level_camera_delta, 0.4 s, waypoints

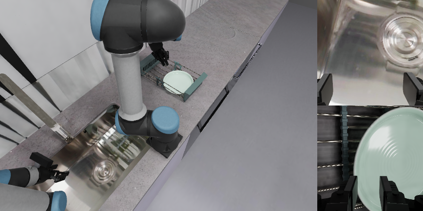R 34 723 809, 41 89 -22, 67 -45 -59, 22. L -471 851 208, 19 91 37, 91 -3 -42, 65. Camera 1077, 0 83 56, 100 0 0

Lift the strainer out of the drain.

R500500500500500500501 L488513484501511505499
